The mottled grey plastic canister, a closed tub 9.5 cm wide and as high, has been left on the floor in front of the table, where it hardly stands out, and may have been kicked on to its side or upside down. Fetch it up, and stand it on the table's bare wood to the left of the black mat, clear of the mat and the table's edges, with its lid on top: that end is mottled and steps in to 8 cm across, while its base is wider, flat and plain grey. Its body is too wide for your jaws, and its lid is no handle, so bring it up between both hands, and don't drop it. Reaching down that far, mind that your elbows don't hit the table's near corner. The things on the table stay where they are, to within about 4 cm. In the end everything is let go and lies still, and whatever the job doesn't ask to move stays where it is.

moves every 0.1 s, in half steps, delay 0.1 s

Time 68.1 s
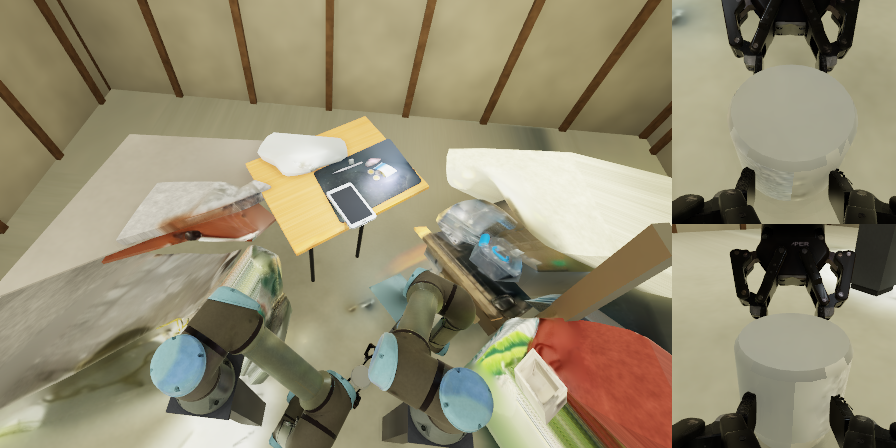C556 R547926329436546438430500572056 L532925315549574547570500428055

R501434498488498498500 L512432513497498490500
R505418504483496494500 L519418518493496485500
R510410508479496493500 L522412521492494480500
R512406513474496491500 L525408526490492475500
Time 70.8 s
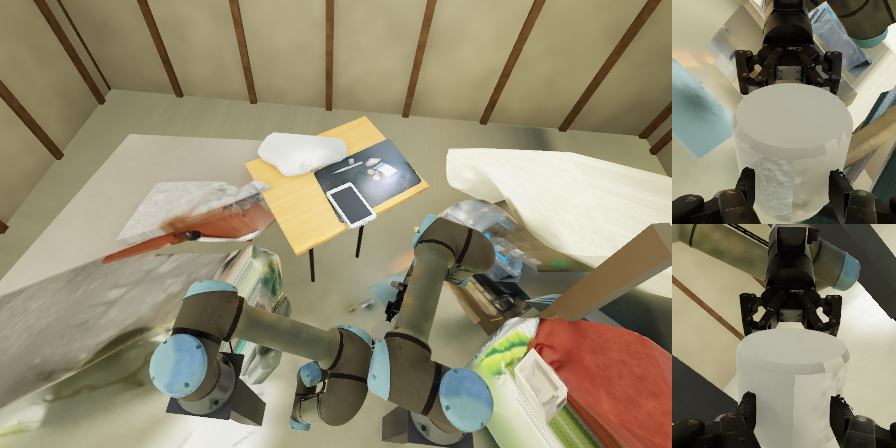C556 R565851357450520416452575546056 L553852342586528543547425454055

R519386547479514471500 L524394557486496461500
R517388547479514471500 L520394558486496461500
R513386547479516471500 L516394557486498461500
R509386546479518469500 L513392558486498461500
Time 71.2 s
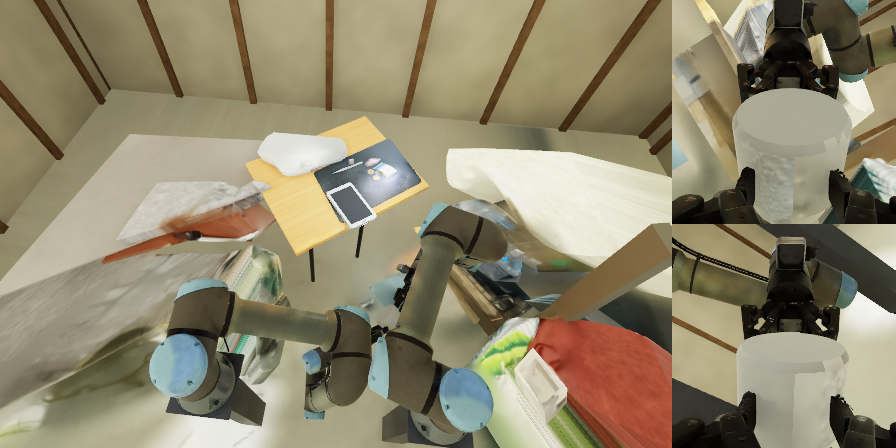C556 R569832366447519417471588539056 L557833352590510543528412461055

R504406536482516474500 L508412548488500468500
R501426526485512482500 L504430536489500477500
R498462510493506491500 L501464520494500487500
R497482501497504497500 L500482511498500495500
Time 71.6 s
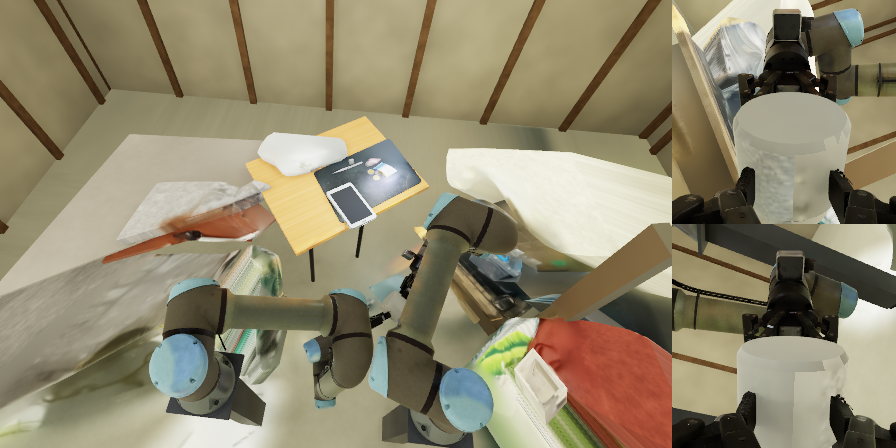C556 R570816373443520421488594532056 L558819359590497543512406468055

R497498497 L501498504
R497498497
R497498497
R497498497
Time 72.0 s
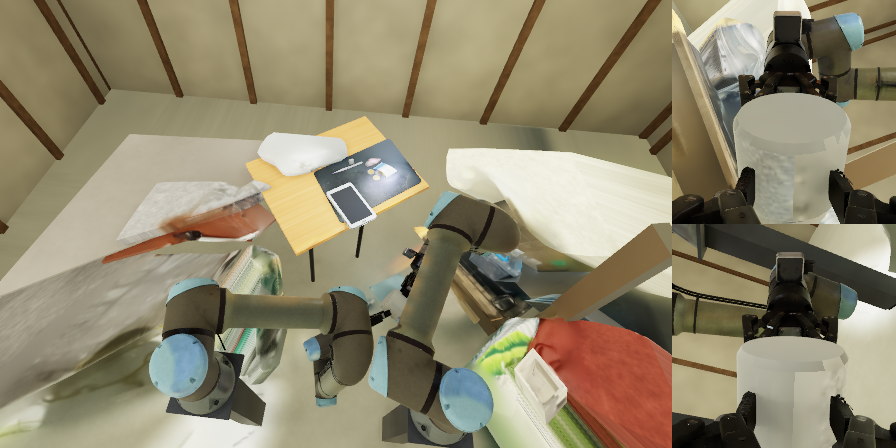C556 R571815373442520421490594532056 L558818360590496542510406468055

R497498497
R497498497
R497480503495504496500 L500482511496500492500
R496460511491508490500 L500464519494500487500
R494428523483514481500 L497430533487502478500
R492410529480518478500 L494412540482502472500
R485400529477522475500 L487402542477504470500
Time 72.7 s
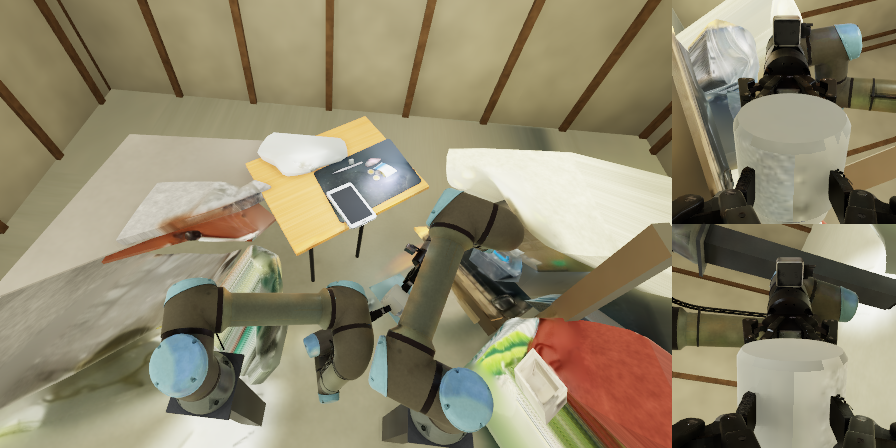C556 R570807376439520423499596526056 L558810363590490542502404473055

R480402525478524477500 L484404539477504470500
R475406523477524477500 L477406534475506474500
R472406520476522479500 L474408531475504474500
R466410518473522480500 L469410527472504477500
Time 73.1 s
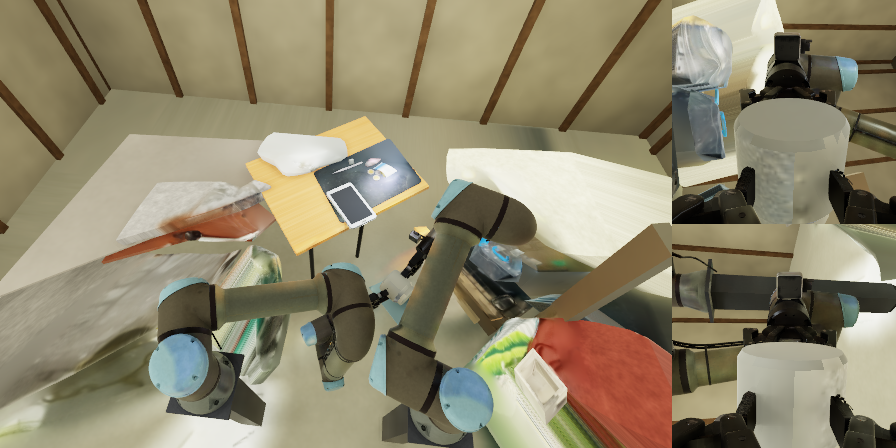C556 R567790382431520430517598512056 L554793369589480541483402489055

R463412514473522480500 L465412526471504479500
R459414515473524482500 L459414526469506480500
R457416514473522482500 L458416523468504482500
R452418515473522482500 L452418521466504483500
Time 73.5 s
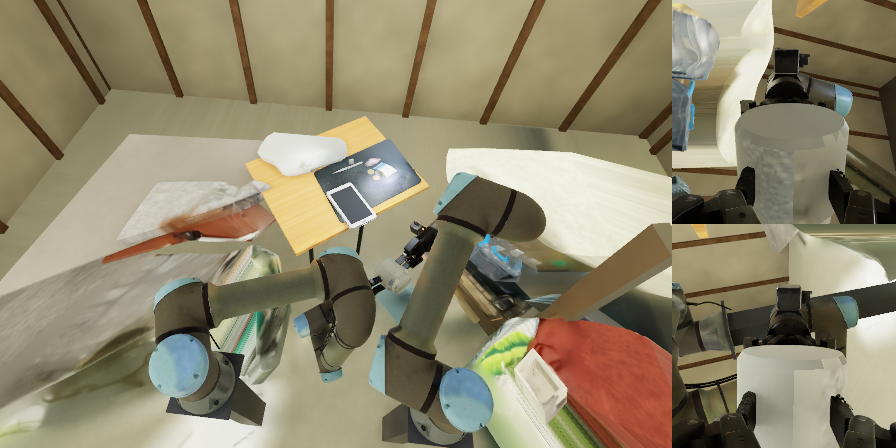C556 R561774385424519438529595493056 L548777373587476542471405507055

R448420513471520481500 L450418520465502485500
R444422514471520481500 L444420520465502485500
R441424515470520483500 L442422520464502487500
R436428517470518483500 L439426523464500489500
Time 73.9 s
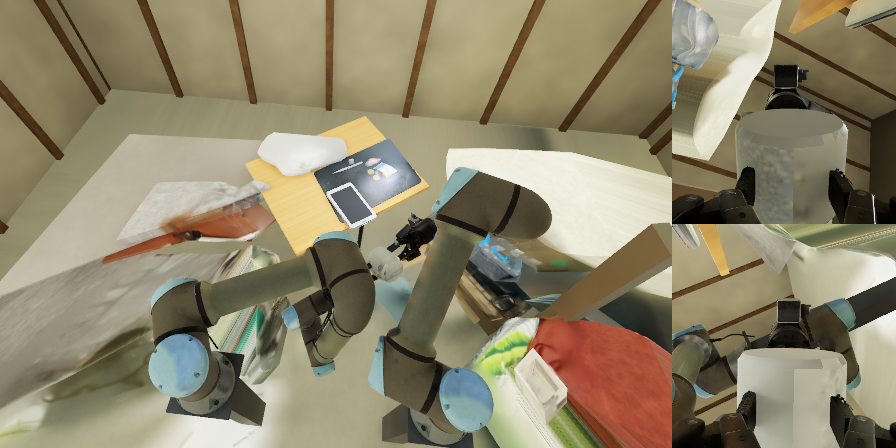C556 R551759388418517446539587469056 L537761377586478547461413531055

R436432519470516483500 L437428522461498490500
R445446516476512485500 L448444520469496493500
R455460512481508487500 L459458515474496495500
R476480506491504495500 L480480510488498498500
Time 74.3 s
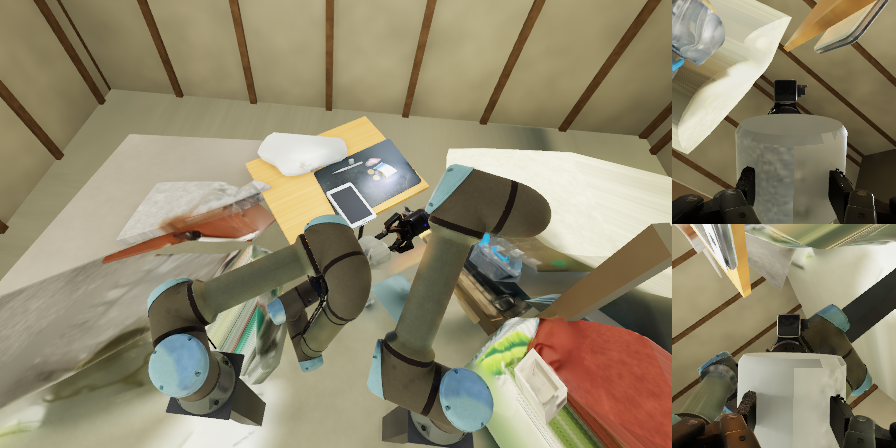C556 R542749391415517450543577453056 L528751380584484551457423546055

R487490502 L490490505
R498498499
hold
hold
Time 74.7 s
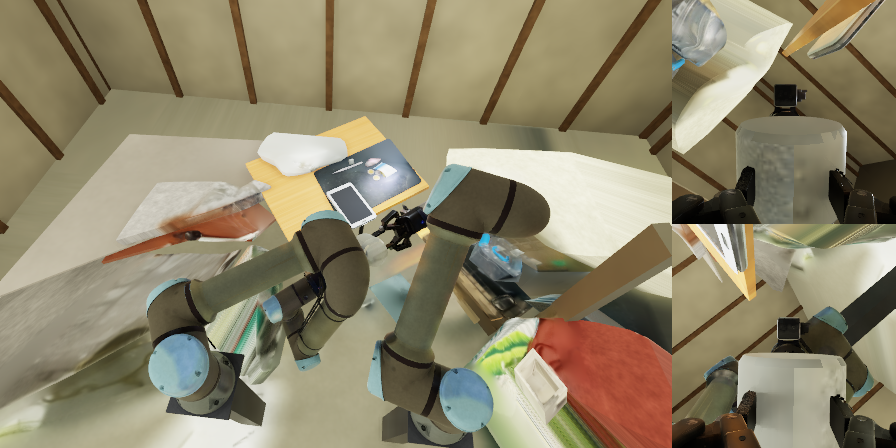C556 R540748392415517451544576451056 L526749381584485552456425549055

R497498497 L504500501
R495498496 L505500504
R482490502495502496500 L491488507492498499500
R469478508488502493500 L478478513485496499500
R462476510486502491500 L472472513482496498500
R467478509488502493500 L476478515486496497500
R468482507490502492500 L476480513486496497500
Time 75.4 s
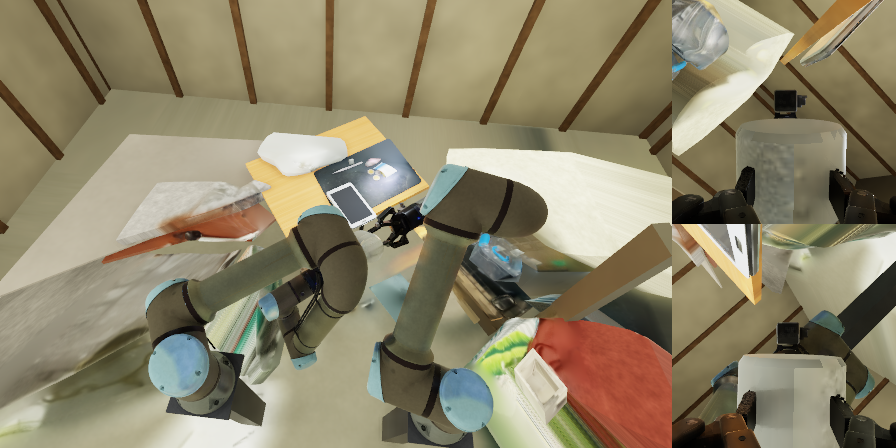C556 R536745393414518451546571446056 L522746383583489555455429554056

R468482507489502494500 L476480513485494499500
R468482507489500494500 L476480513485494499500
R473484505491500495500 L481484512488496498500
R472484507489500494500 L480486514488496498500
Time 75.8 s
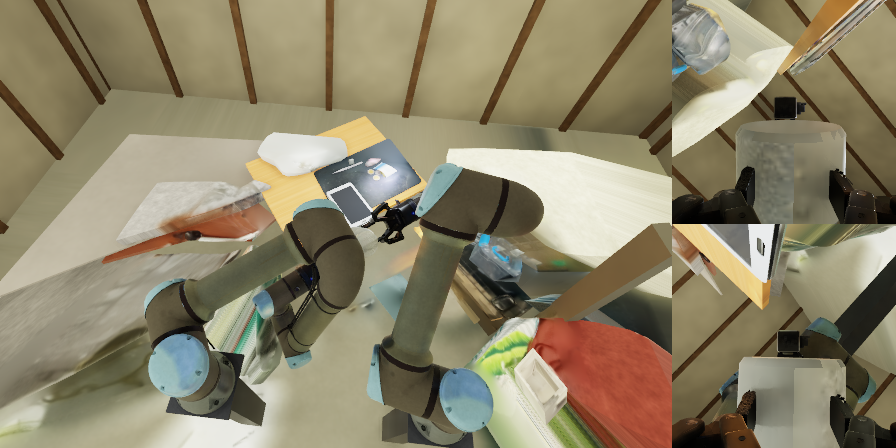C556 R532742396414519452547566441056 L518742385581493558452435559056

R470486506490500492500 L478486513487496500500
R467484509490498492500 L476486515485494499500
R467486509490498492500 L476488515485494499500
R467484509489498494500 L475486516485494499500
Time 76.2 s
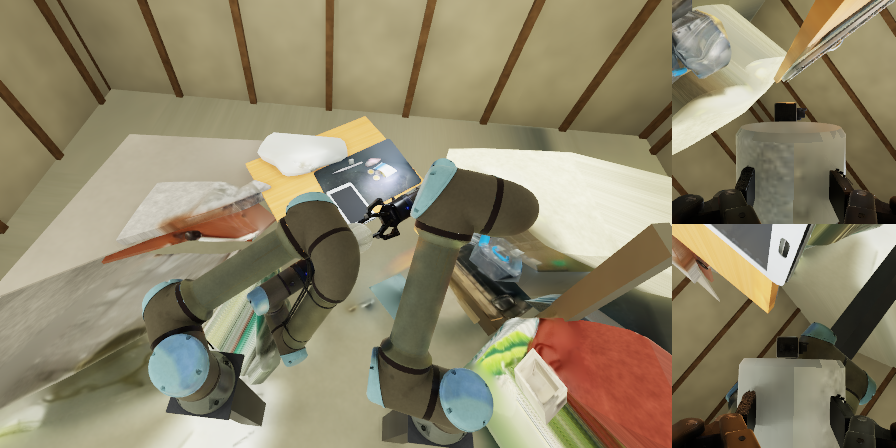C556 R527740398415520451550560438056 L513740387579498561450440563056

R473488505491500495500 L480490514489496500500
R473490505491500495500 L481492512489494500500
R470492506492498493500 L480492514488494498500
R466488511490498492500 L475490516485492499500
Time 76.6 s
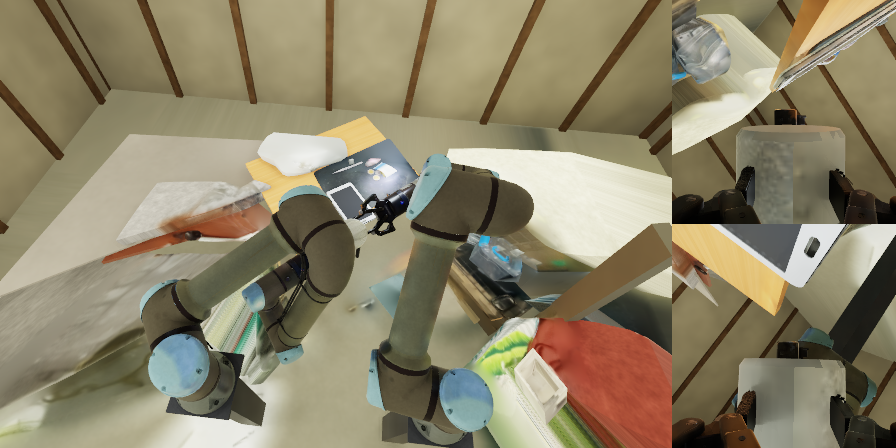C556 R523738400416522451552555435056 L509738389577502563448445565056

R466490511490498492500 L474490518485494499500
R466492511490498492500 L475490516485494499500
R472494507492498493500 L480492514490496498500
R472494507492498493500 L483494513490494498500
